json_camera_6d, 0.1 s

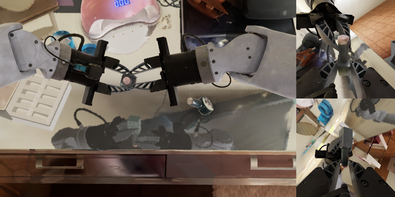R -39 -38 830, -94 20 28, 21 98 0, 16. L -41 -36 889, 86 22 45, -24 97 -1, 27. Camera 870, -2 -48 -88
{"right": {"position": [-0.039, -0.038, 0.830], "rotation": [0.270, -0.059, 0.961, 0.211, 0.978, 0.001], "gripper": 0.016}, "left": {"position": [-0.041, -0.036, 0.889], "rotation": [0.440, 0.105, -0.892, -0.243, 0.970, -0.006], "gripper": 0.027}}

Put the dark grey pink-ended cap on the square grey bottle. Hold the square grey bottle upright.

{"right": {"position": [-0.037, -0.035, 0.829], "rotation": [0.282, -0.016, 0.959, 0.056, 0.998, 0.000], "gripper": 0.000}, "left": {"position": [-0.039, -0.034, 0.886], "rotation": [0.441, 0.036, -0.897, -0.101, 0.995, -0.010], "gripper": 0.000}}
